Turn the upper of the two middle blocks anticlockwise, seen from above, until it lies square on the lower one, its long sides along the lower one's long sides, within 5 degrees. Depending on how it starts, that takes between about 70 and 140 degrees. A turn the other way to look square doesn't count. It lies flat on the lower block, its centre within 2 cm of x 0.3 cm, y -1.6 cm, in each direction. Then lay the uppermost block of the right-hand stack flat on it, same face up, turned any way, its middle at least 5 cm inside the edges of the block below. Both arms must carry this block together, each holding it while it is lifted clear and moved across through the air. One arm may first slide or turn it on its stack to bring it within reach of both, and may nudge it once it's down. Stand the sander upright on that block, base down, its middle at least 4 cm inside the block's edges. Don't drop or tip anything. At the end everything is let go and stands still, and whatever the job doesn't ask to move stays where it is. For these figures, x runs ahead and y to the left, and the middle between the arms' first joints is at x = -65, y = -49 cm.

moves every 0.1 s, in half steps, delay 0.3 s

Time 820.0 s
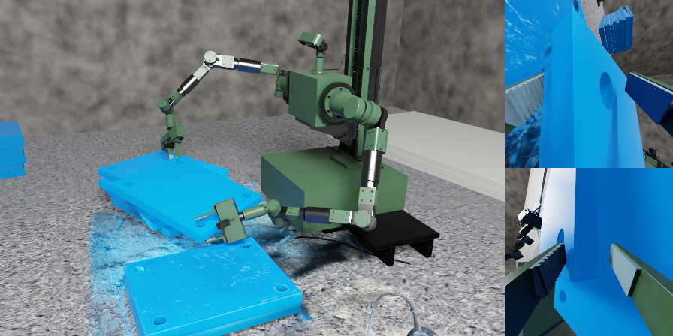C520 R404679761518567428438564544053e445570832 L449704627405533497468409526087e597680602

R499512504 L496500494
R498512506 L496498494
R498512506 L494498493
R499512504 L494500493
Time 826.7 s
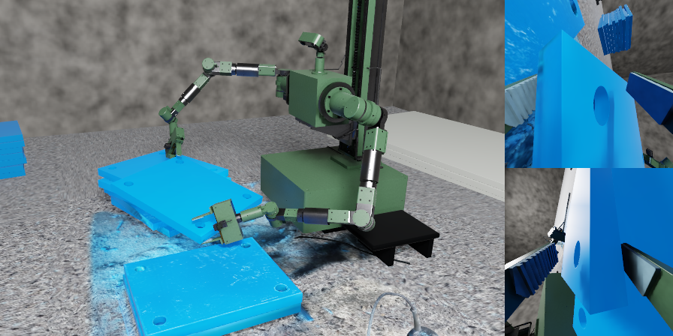C520 R407678753518545412454583533074e443581840 L446704625405532499469409526090e595678600

R501504492
R501504492
R503502492
R502502494
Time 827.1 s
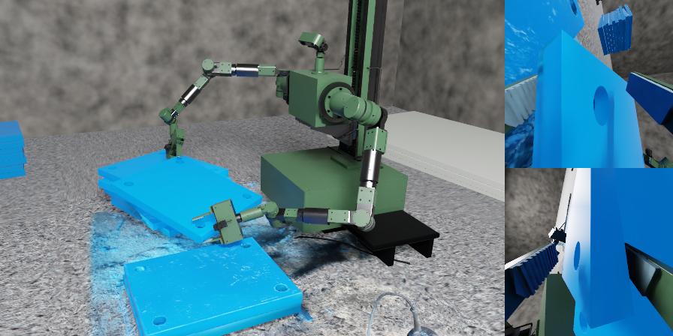C520 R407679752518544412455583532074e443582839 L446704625405532499469409526090e595678600

R500502494
R501502492498500499500
R502502494
hold
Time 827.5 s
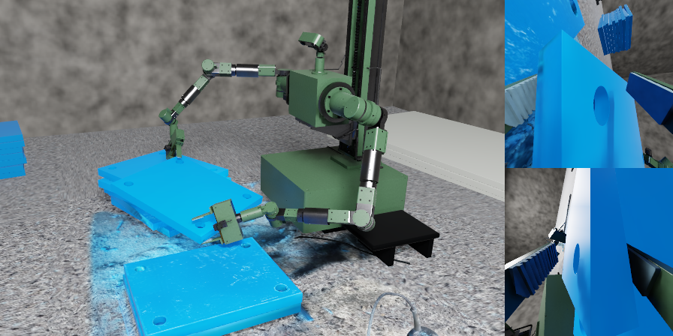C520 R407679751517544412455583532074e443583838 L446704625405532499469409526090e595678600

hold
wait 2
R500500500500500500492
R500496500500500500492
R500500500498500499486
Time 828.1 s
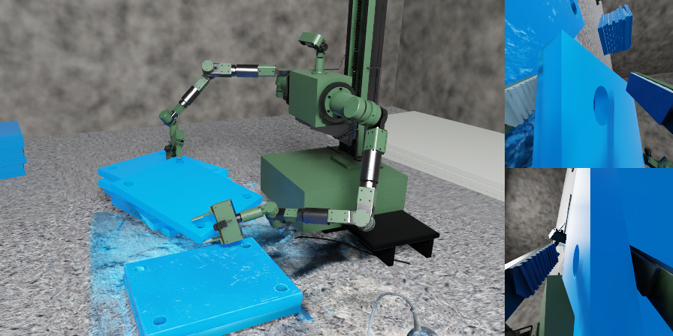C520 R408679750517543411456584532074e443584838 L446704625405532499469409526090e595678600

R497504501500500500488
R497504501500500500494
R497504501500500500487
R497506503498500499487
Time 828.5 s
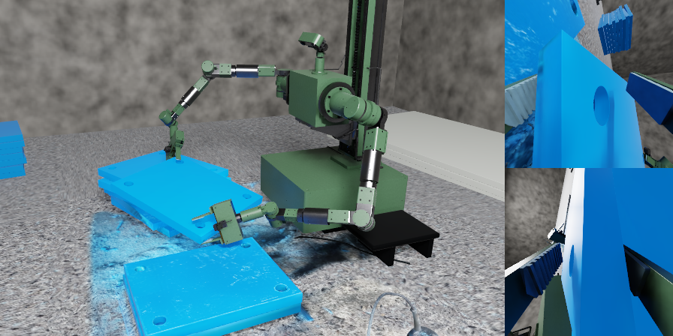C520 R407680750517543411456583533061e443584838 L446704625405532499469409526090e595678600

R499504502498500499493
R500500500500500500484 L499498502
R498498499500500500484
R498496499498500499465 L499496502
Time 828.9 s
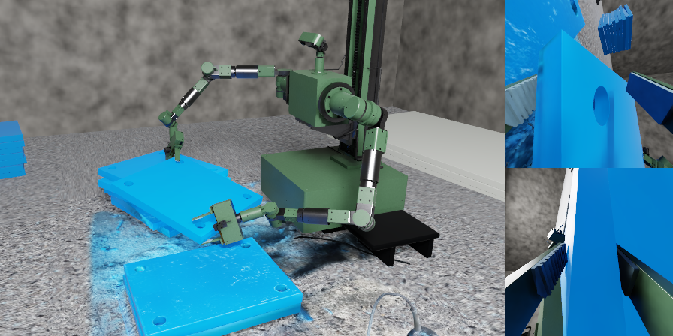C520 R406681751517543411456584532051e443586838 L446704625405532499469409526090e595678600

R499496497497500501465 L499496502
R499494497497500501460 L497496501
R499492497498500499460 L497494503
R499494497500500500460 L499496504
